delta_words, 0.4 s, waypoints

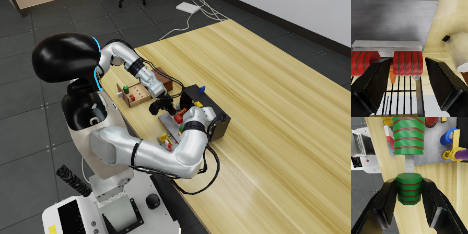R 58 669 460, -20 96 18, 89 11 44, 30. L -19 736 667, 31 93 20, -54 0 84, 46. Camera 790, 0 76 65, 100 0 0

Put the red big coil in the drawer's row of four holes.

R right 0 close 30 L right 2 down 3 away 3 tipaway 0 close 46
